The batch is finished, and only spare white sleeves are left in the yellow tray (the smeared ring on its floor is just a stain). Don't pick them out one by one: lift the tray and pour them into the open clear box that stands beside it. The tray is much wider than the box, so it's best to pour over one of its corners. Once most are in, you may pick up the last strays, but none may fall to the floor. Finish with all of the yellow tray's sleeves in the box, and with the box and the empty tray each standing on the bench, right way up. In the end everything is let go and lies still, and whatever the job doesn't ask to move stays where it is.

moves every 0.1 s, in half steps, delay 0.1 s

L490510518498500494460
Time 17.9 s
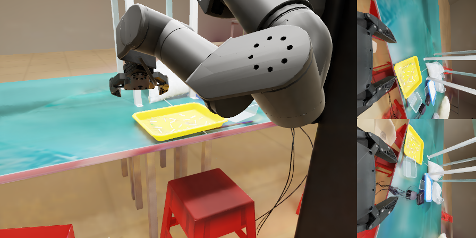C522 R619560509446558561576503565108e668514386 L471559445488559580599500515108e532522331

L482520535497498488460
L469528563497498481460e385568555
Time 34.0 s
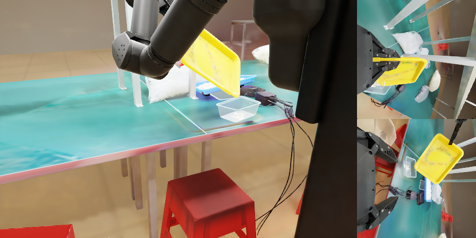C522 R619560509446558561576503565108e668514386 L506531536524557578597487480011e480532427

L424580459475464461490
L448576453479470464490e491528434
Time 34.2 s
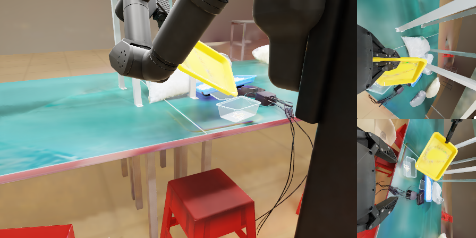C522 R619560509446558561576503565108e668514386 L498538533521561576596473495011e481535424

L458568453484474468490e478520421
L470556460489482479490
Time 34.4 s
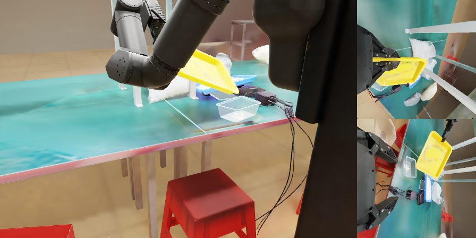C522 R619560509446558561576503565108e668514386 L492545528521563574591460508011e481537417

L485542469492490484490
L496518486497496492490e487500473
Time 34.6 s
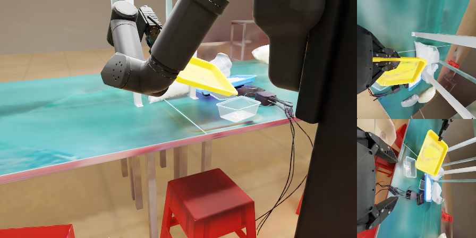C522 R619560509446558561576503565108e668514386 L490551525522565573588454515011e480539412

L498506497e485494484
L503500498
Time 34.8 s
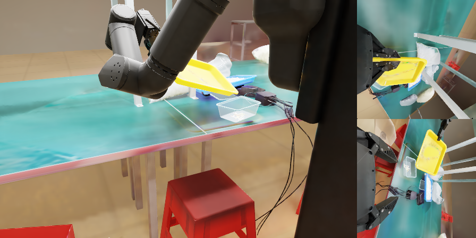C522 R619560509446558561576503565108e668514386 L488552524521565573586453517011e479539409

L506498498
L504496500
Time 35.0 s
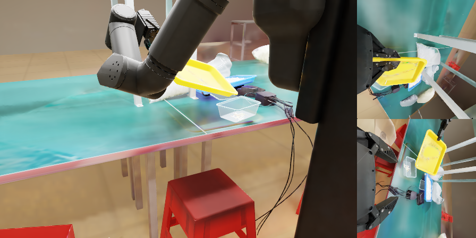C522 R619560509446558561576503565108e668514386 L489552524521565573586453517011e478539409

L504498500
hold
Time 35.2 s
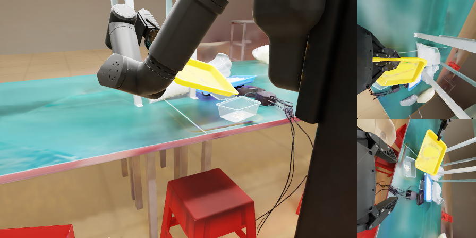C522 R619560509446558561576503565108e668514386 L489552524522565573586452516011e478539409

hold
hold
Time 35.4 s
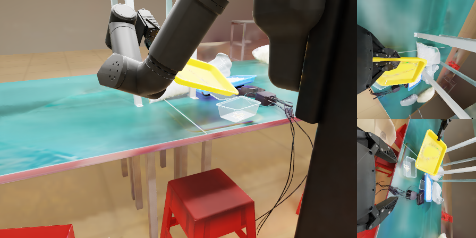C522 R619560509446558561576503565108e668514386 L489552523522565573587453516011e478539409

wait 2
L506486510502504506490
L512472523506510513490
L524448537511518521490e465462530
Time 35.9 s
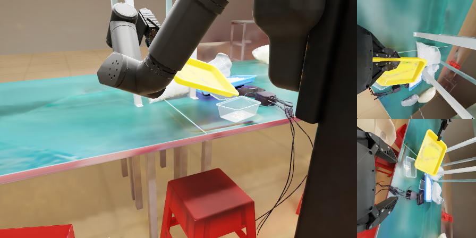C522 R619560509446558561576503565108e668514386 L490550525522565573589456512011e477537411

L535434544515522526490e458450534
L544430543518526531490
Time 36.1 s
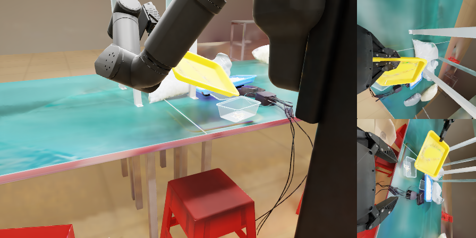C522 R619560509446558561576503565108e668514386 L493546528522564574592462505011e474534413

L552430540519528530490
L559432533522530531490
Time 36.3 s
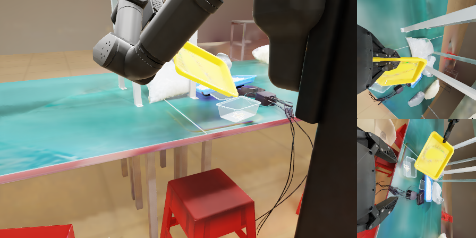C522 R619560509446558561576503565108e668514386 L499538533523561576596475491011e472529419

L562434529524530530490e469454518
L564442518525530527490e462454503
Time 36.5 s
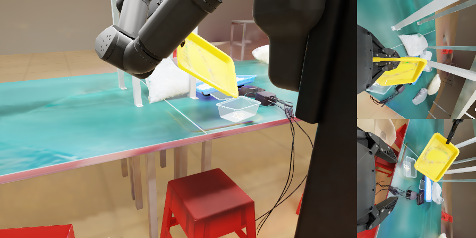C522 R619560509446558561576503565108e668514386 L504533536525558578597483482011e470527421

L557450511526528529490
L562458501527528528490
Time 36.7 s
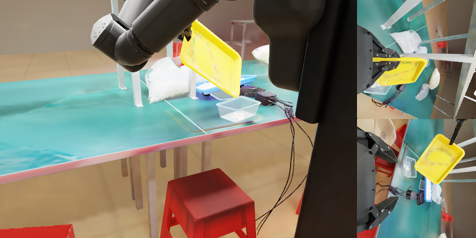C522 R619560509446558561576503565108e668514386 L510528537528553580595495470011e467522421

L562460493530530524490
L559468484530530521490
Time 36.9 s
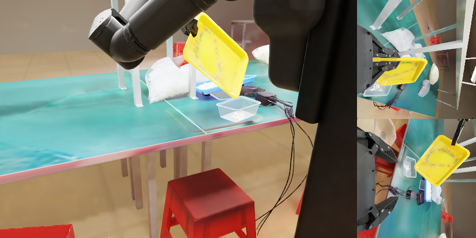C522 R619560509446558561576503565108e668514386 L519522537533546582590510458011e464520419

L555474479530528521490
L552484469529528519490
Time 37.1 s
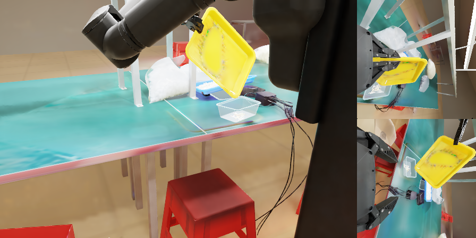C522 R619560509446558561576503565108e668514386 L523520536537541583586520452011e462519416

L547490463530530517490
L538496456531530516490
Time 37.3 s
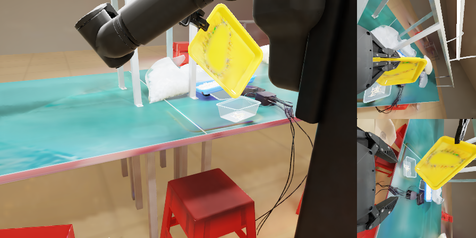C522 R619560509446558561576503565108e668514386 L529517531546532583576534445011e459517409

L535500451532528513490
L525506453527526509490
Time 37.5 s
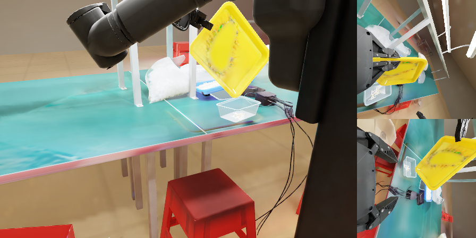C522 R619560509446558561576503565108e668514386 L532516528551526582570543443011e457516404

L517510456524524508490
L503512465523520507490
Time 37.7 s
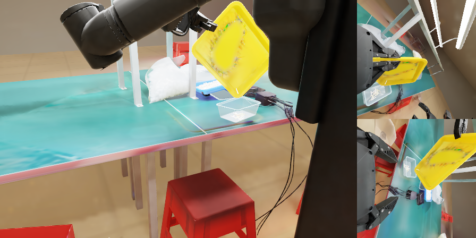C522 R619560509446558561576503565108e668514386 L535516523559519578562551441011e456516399

L498514468519518504490e505510463
L497516466517508504490e504508462
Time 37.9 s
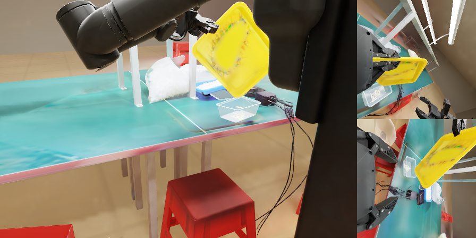C522 R619560509446558561576503565108e668514386 L537517517566514574555559440011e456516393

L498512463517500501490
L503508467513500501490
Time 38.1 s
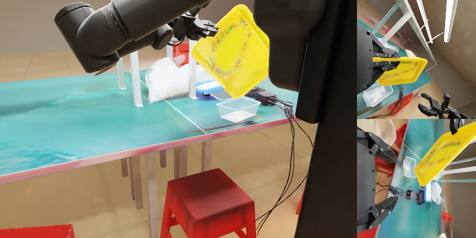C522 R619560509446558561576503565108e668514386 L536518514566509575554563444011e456516390

L504508476507500500490
L501502490
